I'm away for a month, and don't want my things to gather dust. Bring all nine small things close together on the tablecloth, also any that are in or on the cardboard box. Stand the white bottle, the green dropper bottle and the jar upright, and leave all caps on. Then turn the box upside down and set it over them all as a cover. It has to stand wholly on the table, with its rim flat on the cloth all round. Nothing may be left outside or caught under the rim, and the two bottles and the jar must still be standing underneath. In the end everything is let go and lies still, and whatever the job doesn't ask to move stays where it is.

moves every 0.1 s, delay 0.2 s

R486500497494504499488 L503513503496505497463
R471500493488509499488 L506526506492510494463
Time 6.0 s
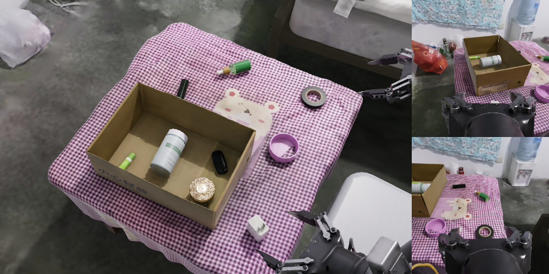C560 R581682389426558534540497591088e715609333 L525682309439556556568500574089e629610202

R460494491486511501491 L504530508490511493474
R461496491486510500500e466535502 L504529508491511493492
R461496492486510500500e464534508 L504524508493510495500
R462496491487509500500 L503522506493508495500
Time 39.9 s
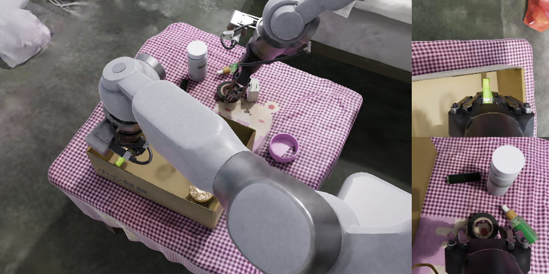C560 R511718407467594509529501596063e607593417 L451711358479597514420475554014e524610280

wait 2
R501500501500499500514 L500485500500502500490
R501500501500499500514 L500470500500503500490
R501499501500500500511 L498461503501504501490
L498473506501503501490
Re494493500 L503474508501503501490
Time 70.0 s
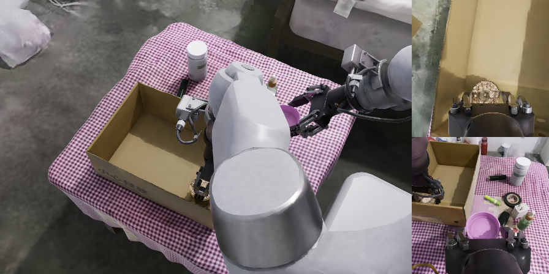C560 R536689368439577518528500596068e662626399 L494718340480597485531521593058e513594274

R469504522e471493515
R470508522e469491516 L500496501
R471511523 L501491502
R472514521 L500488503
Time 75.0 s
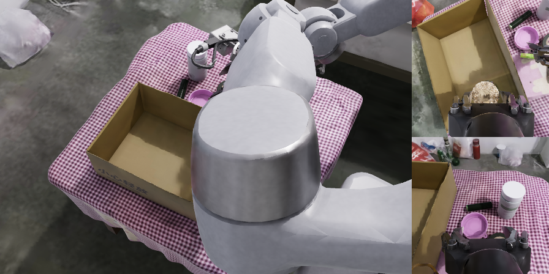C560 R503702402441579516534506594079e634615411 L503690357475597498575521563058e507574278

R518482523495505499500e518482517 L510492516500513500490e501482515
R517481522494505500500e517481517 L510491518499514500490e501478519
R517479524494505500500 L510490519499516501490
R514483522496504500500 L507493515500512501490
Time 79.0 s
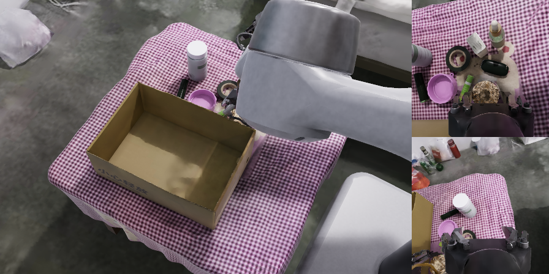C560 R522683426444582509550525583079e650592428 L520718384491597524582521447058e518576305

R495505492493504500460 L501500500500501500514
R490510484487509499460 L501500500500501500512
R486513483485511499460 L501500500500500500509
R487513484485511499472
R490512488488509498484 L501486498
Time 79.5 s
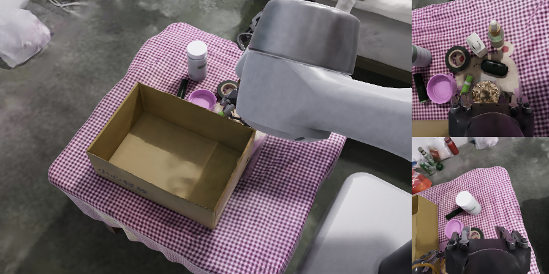C560 R518686420445584501558537572038e647595427 L520718384491597524582521446069e517575304

R491510489490508499493 L502471496e488483484
R491509490490508499500 L500462497e486477481
R493510489490507499500 L502461499503500498500
R492509489490507499500 L503461500504501497500
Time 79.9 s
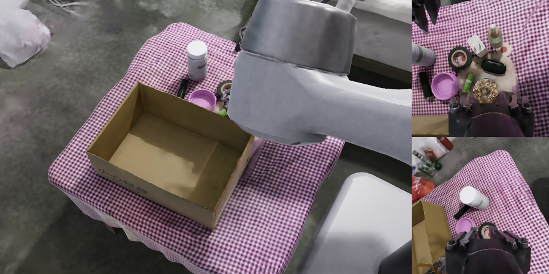C560 R514690415446584494567547557023e642599424 L520709383490597524582521446069e514570300

R492510489490507499500 L500462499505500497500
R491510489490508499500 L495466493505500497500
R491510489490508499500 L488470487505500497500
R492510489491507499500 L485473485504500498500
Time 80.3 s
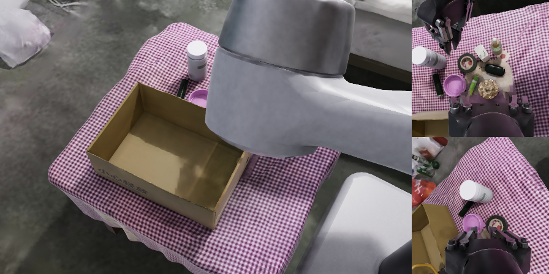C560 R510693411446583487573554542023e639603422 L520694382495595530582521448069e510561291

R493510490491507499500 L480482480504500498500e494478475
R493510489490507498500 L477491476504501497500e495483473
R492510489490507498500 L472496470503500498500
R491509489490507499500 L472496472503500498500
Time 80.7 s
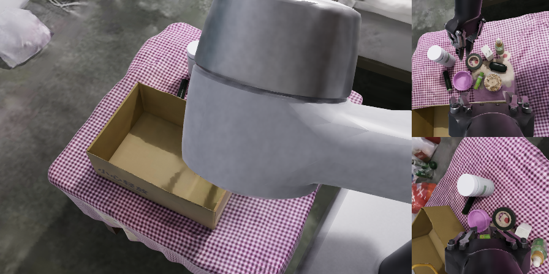C560 R507696406446582480577558526023e635607419 L513686375499593536583521448069e506553280

R493510489490508499500 L474497472503500497500
R493510489490508499500 L472497473504499498500
R492510488490507499500e495519484 L470498472504499498500
R492510489490507499500e495521481 L471498472504499498500
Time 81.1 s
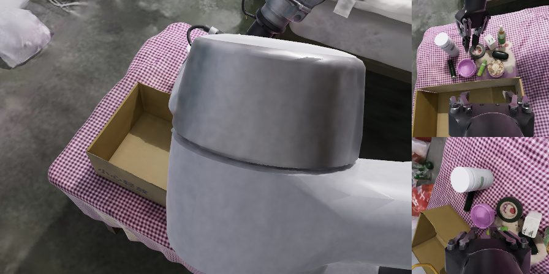C560 R503700401444579474580560509023e632611415 L503684365503591542584521449069e505551267

R493511488489508499500 L469497472504499498500e500505468
R493510489489508499500 L471497472503500498500e501506469
R492510488490507499500 L471498473504499498500
R492510488490507499500e494520477 L472498475504499497500
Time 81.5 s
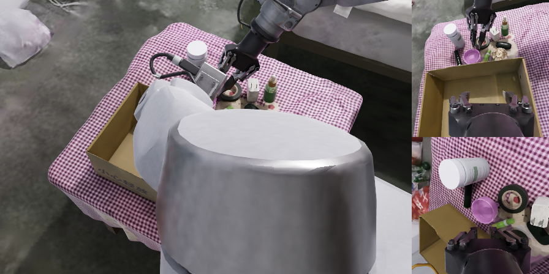C560 R500703397442575468580559491023e630618408 L492683353506588546584520450069e505551256

R496507493494505499500e497519479 L482501483
R497508493493505499500 L481501482502499499500
R494507492491506499500 L480499477504500498500
R493510487490507499500 L469500469503499498500
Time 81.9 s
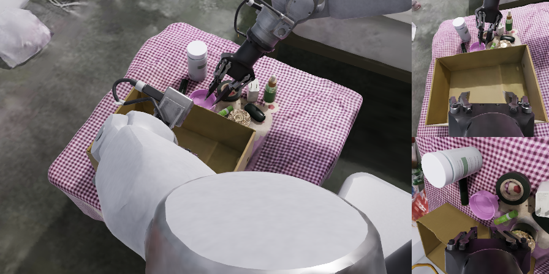C560 R497706394440572465580557479023e628623401 L485681347510585551585520451069e505553248

R494510489492506499500e493516475 L472508471503499498500
R495509491493505499500e494517474 L472514473504499498500e502522489
R495506490492505499500 L476517473503499497500e502525492
R499505496495503499500 L481525482503499498500
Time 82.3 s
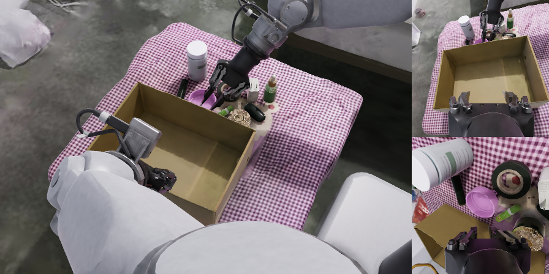C560 R494709389437567461578552464023e625627395 L473683335513581557585520452069e506559244

R500503499 L487532491504499498500
R501502499e500506491 L494537492503499497500
R500501498e500506490 L495536493503499497500
R500501497 L497531497503500498500
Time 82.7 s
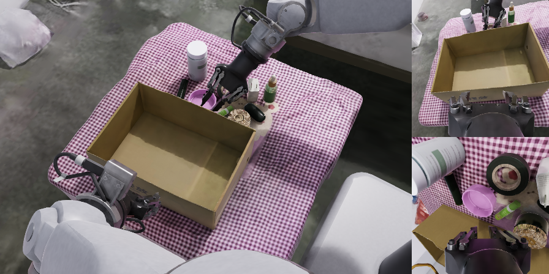C560 R494710389437567461577551462023e624629392 L469694332515578561586519453069e506569246

L498526498502500499500
R501501498 L498521499502499499500e507528504
R501501498 L499517499e507525502
R501501498 L499514500502499499500
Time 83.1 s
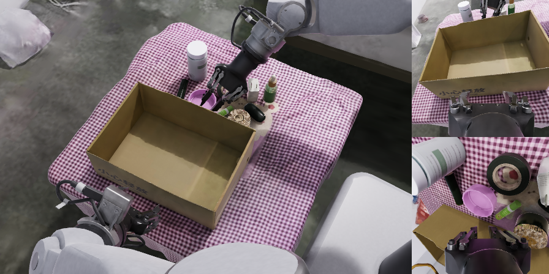C560 R494710389437567461577551461023e624630391 L469704331517575563587519454069e508581250

R501501499 L499510501
R501501499 L499507499
Re500504494 L499505499501500499500
Re500504494 L499506500
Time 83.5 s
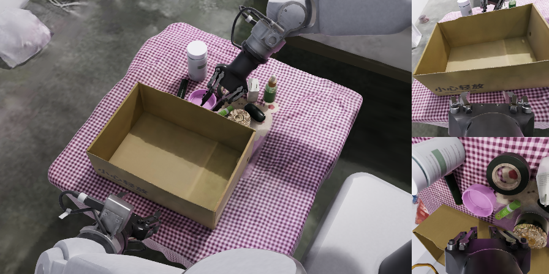C560 R494710389437566461577551461023e624630390 L469708331518574565587519455069e510587252

R500500497 L499509500
R500501498 L500508500501500500500
L500506500e506514501
L500504499e504510498
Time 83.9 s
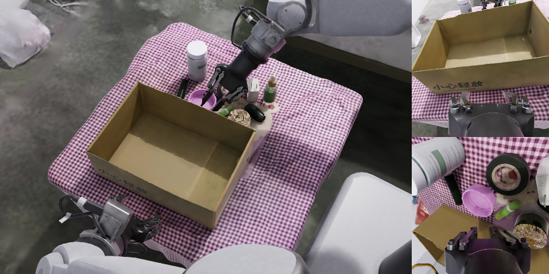C560 R494710389437567461577550461023e624631389 L469711331518573566587519455069e511591253

hold
L498500499
L499501498
L499501498
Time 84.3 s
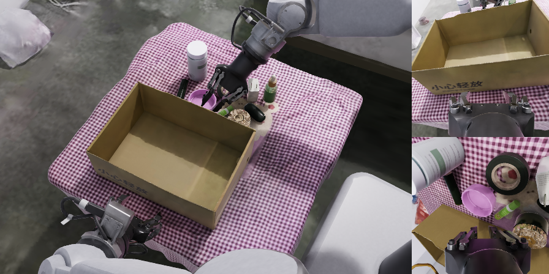C560 R494710389437567460577550461023e624631389 L469711332519573566587519455069e512593253

L500501498
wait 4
R497500494 L503501505500500500460
R495500489 L505501511500500500460
R495499490 L505500510500501499465
R496500491 L504499509500501500484
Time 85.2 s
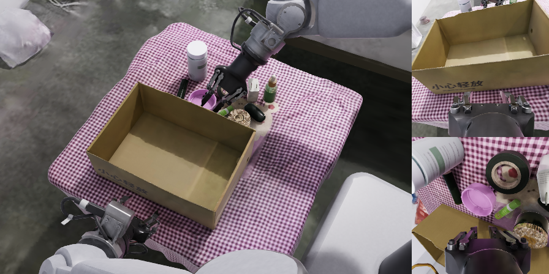C560 R493710387437566461577550461023e623631388 L469712333518573566587519455039e512593253

R496500492 L502498509500500500494
R497499492 L503498507
R497500493 L503499507e501503497
R497501493 L503499508e502503496
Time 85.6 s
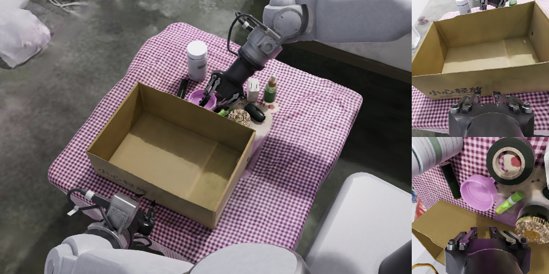C560 R491710384437566460577550461023e622631387 L471712336519573566587518454023e512593254

R498500493 L503498508
R498500492 L504498508
R496499490 L505498510
R497499490 L505498510
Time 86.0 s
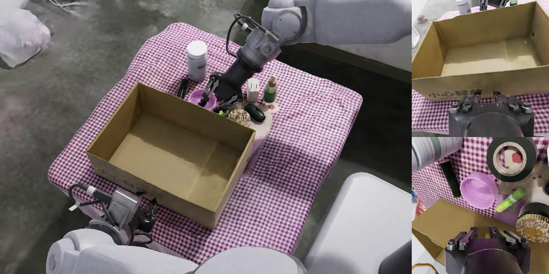C560 R491710383437567461577550461023e622632387 L471712337518574565587518455023e512594253

R497498490 L505497509
R497498490 L505497509
R497498490 L505497509
R497498490 L505497509
R497498490 L505497509
R497498490 L505497509
R497498490 L505497509
R497498490 L505497509
R497498490 L505497509
R497498490 L505497509
R497498490 L505497509
R497498490 L505497509
R497496490 L505495509
R497493490 L505492509
R498488490 L504487510
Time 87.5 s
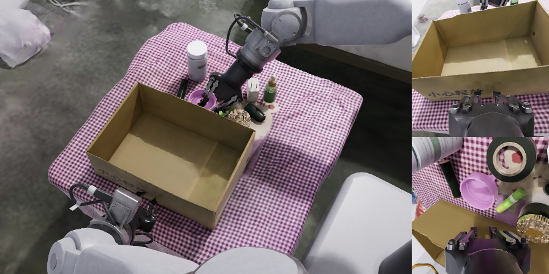C560 R490711383437567462577550460022e622632386 L471713337518574565588518455023e512593253

R497483491 L504483511
R497476492500499503500 L504475512503501501500
R498471492500499504500 L505470512504501502500
R502463494500497510500 L508461515507502507500
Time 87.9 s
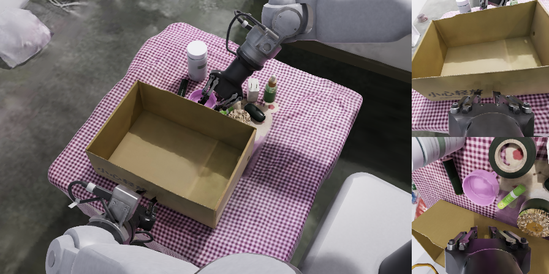C560 R491706383436567462577551461022e625632387 L471708336518574564588518455023e511589248

R505456497501496516500 L512455518509503512500e502473459
R510458498501496518500 L518453518510504513500e506477458
R511460498501495519500 L518454519511504514500
R512464497502495519500e531504498 L518457518511504514500
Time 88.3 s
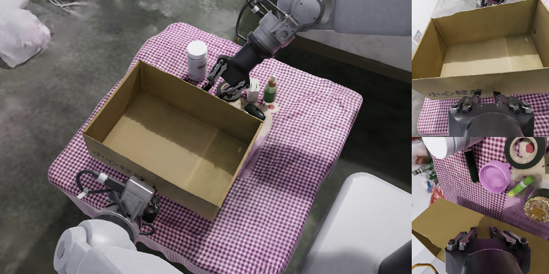C560 R493691384426555461567565464022e636633389 L472694338507571570582536456023e511579235

R513466497502495518500e529502498 L520460518511505513500
R514468494502494518500 L521464516510505513500
R514469495504494518500 L521465516510505513500
R515471495504494518500 L522467515511506513500
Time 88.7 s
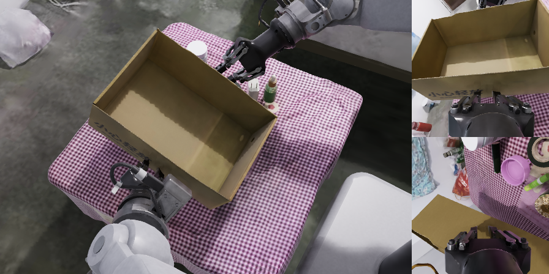C560 R499677386416536459549582471022e648633390 L476680341494562578570559459023e515573223

R515472494504493518500e519484523 L522468515511506513500
R515474494505493517500e516470543 L523471514511505513500
R516478494507492515500 L524474514511505513500e509505487
R515480493508491514500 L524477513510505512500e508507490
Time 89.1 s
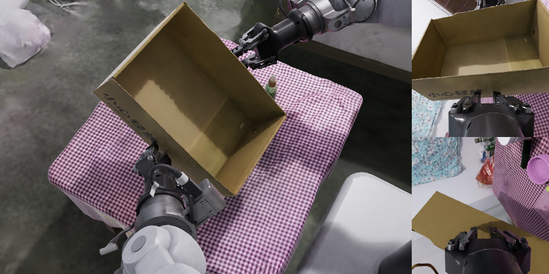C560 R506663387412514454525595482022e656626399 L480667345485546587549580466023e518572216

R514480493507491515500e498473530 L522476513511505512500
R514480494508491515500 L523476514511506512500
R514483495509491513500 L524479513511507511500
R512481496509491513500e494485514 L524479513512508511500
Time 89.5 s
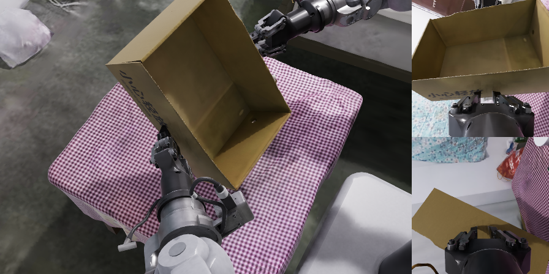C560 R511655388415503447506600495022e657617410 L483660347481532593533591475023e521573213

R512482496509491513500e491483516 L523481513512509511500
R512484496510491513500 L522484514511511511500
R511485496511491512500 L522485514511511511500
R509485497511491512500 L522486514511511511500
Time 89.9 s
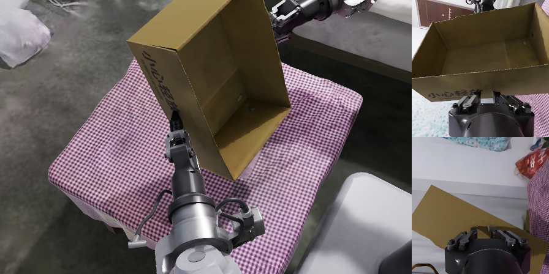C560 R518648389422495437487599509022e655611416 L488652349486514598512599488023e521576214

R509485498511491512500e488481515 L522487514511512511500
R509486498512491511500e487479516 L521487514511512512500e496518515
R509487497513490510500 L521488514510512512500e497518516
R507487497513491510500 L520489514509512512500
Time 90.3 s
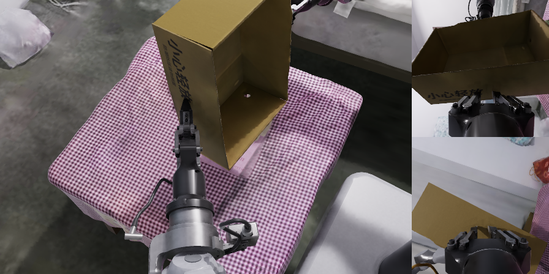C560 R523642390432496427467591526022e652605421 L493645352500495600490599505023e519581219

R507487498513491511500 L519489514509512513500
R507487498513491511500 L519490515509512513500
R505488499513491510500 L519491515508511513500
R505488500513492509500 L518491515507511514500
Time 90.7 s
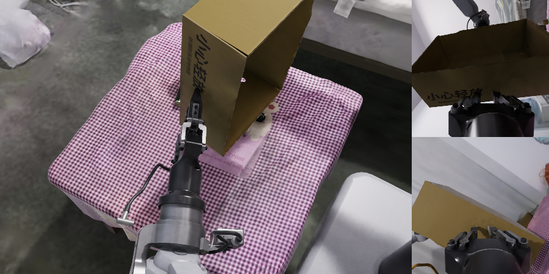C560 R527638392440502420452580537022e650600424 L497642354514486598474595517023e517585225

R504488499513492510500e493483508 L518490514507511515500
R505489498514491510500e493483508 L516491515507511515500
R504490499514491509500 L515492514506510515500
R503490500514492509500 L515493515505510516500e497507516
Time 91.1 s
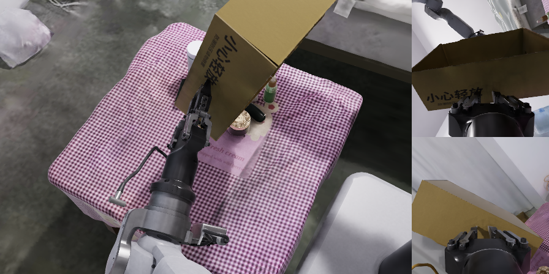C560 R531636394448513415439564547022e648594427 L501639357530482594457585530023e515588232

R502491500514492510500 L515494514505509517500e498506515
R502491499514492510500 L512493515505508516500
R501493499514493509500 L513496514503508516500
R500493500514493509500 L511496514503507517500
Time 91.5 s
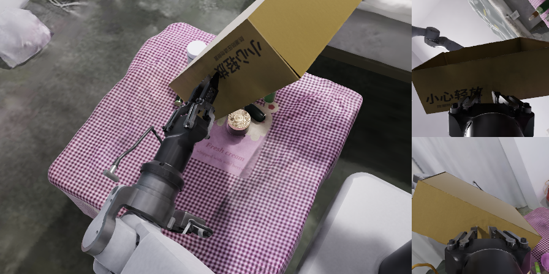C560 R534635398454529416427542554022e648588429 L504638360545487588440569541023e513588238

R500494500514493509500 L512498513502507518500
R499496501514493510500 L510500514502506518500
R499498501515494510500 L509500514502506517500e496495508
R497500503514495509500e503486504 L509503514500505517500e497494506
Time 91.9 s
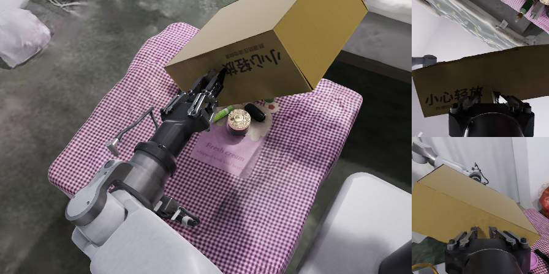C560 R535636401457541420419522555022e649584431 L506639363553497585428552547023e511586241

R496501503514495509500e502487504 L505501516501503518500
R496505504514495509500 L505500516501503518500
R496506503513495509500 L505505515500503517500
R494509504513496509500 L504509515499502517500
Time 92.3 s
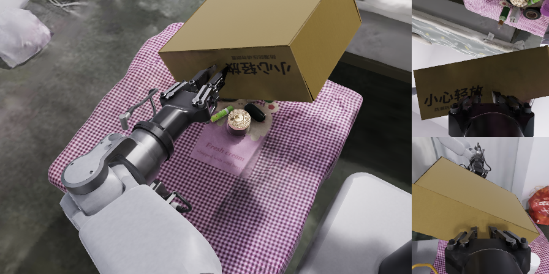C560 R535640406455554429415500553022e650580432 L506643367555513582419532549023e510582243

R493511506514497510500 L503511516499502518500
R491516507513498510500 L501514517499501518500
R491521508513498509500 L498517518499500518500
R490525508512499508500 L497521518499500516500
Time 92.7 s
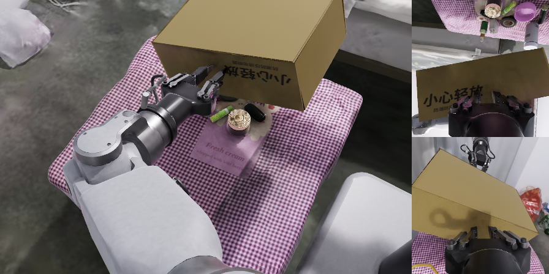C560 R532647412449562440416477548022e652579432 L504650372550530581414510549023e508579245

R488526509510499507500 L495523519499500514500
R491521504506499505500 L496518515499500510500
R490518502504500505500 L495515513499500507500
R489517502504500505500 L493515514500500507500
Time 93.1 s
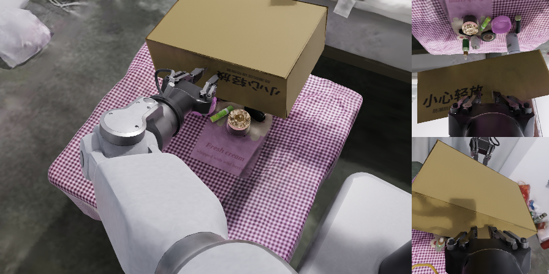C560 R528658418443566451418462544022e652582431 L501661377542542581413493549023e507578249

R491516501503499503500 L494514512500500506500e501510510
R492512499503499503500 L497513510500500504500e502510507
R494506497 L499505508
R496505496 L500503508501500502500
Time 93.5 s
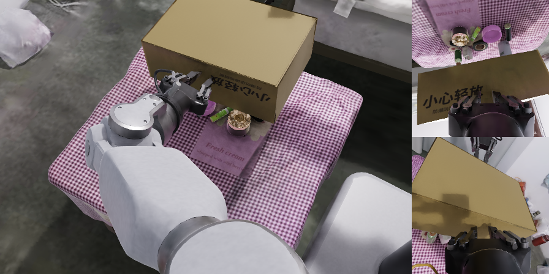C560 R525665422439566456421455541022e650584431 L498667380537547580414486548023e507580252

R494505497500499502500 L498503508
R494506497 L499504508501500501500
R496505496500499502500 L500505507501500501500
R495504496 L499504506501500502500
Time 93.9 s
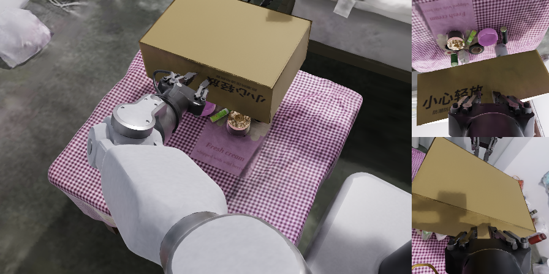C560 R524668423439566457421454541022e648585430 L497669382536547580414484548023e508582254

R495505495501499501500 L500505506
R495505496 L500505506501500501500
R496502494e499507497 L501503505
R497500493e501506498 L502500504
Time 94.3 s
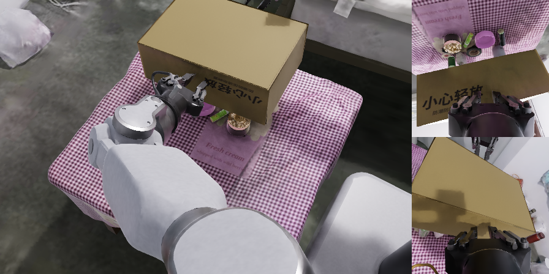C560 R522670424438566459422452540022e647587430 L495672383534548581414482548023e508583256

R497497494 L502498504
R497496494 L503498504
R497497494 L503498504
R497497493 L503498503
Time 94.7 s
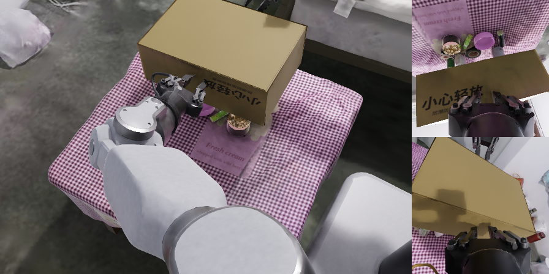C560 R523671424438567459422452540022e647588429 L495672383534548581414481547023e508583256

R497496493 L502498503
R497496492 L502498502
R497496492 L502498502
R497496492 L502498502
R497496492 L502498502
R497496492 L502498502
R496496493 L502498502
R496496493 L502498502
R497496493 L502498502
R497496493 L502498502
R496507493500499503500 L502509502501500501500
R496518493500499504500 L501520502501500502500
R498530491500498503500 L503533500501500502500
R498534491501498504500 L503536500502500503500
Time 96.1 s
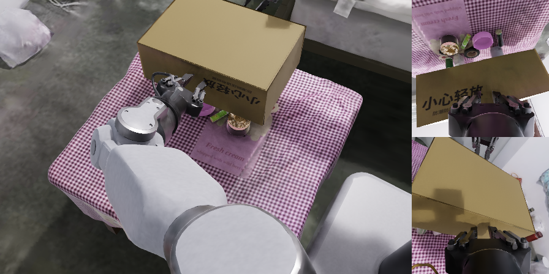C560 R522675425436566460423450540022e647590429 L495676384533547581414479547023e509586258

R498534491500498503500 L503537500501500503500
R499530491500498502500 L503533500e512527509
R497518492 L502521501501500501500e510522504
R497514492e494513493 L500514502
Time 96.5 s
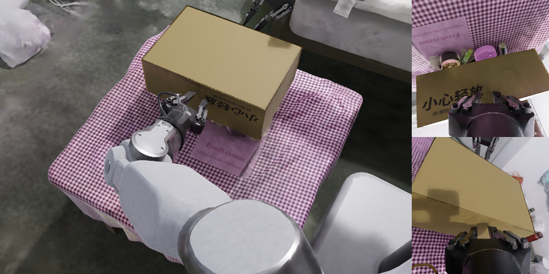C560 R522689425434564461425446538022e644596426 L496690383532548582416475547022e512593262

R496513493e493514492 L500513503
R497513492 L500513502
R496509493 L501511502
R496507493 L500508502e508513502
